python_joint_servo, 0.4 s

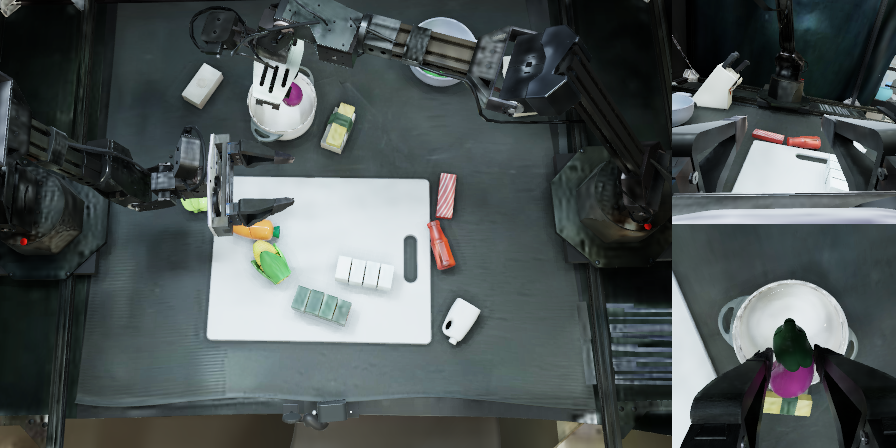R joints -20 40 -37 2 74 -5, 190 80 107, 5 20 -98, 97 -25 0, 29. L joints 1 10 65 -1 -79 -9, 13 60 162, 3 -100 7, -99 -2 17, 60. Camera -281 -12 1048, 25 0 -97, -2 -100 -1
right.servo_j([-0.357, 0.704, -0.651, 0.031, 1.297, -0.087])
right.gripper.move(0.029)
left.servo_j([0.017, 0.171, 1.131, -0.017, -1.380, -0.161])
left.gripper.move(0.060)

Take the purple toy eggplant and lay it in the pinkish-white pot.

right.servo_j([-0.350, 0.790, -0.718, 0.013, 1.339, -0.072])
right.gripper.move(0.016)
left.gripper.move(0.061)
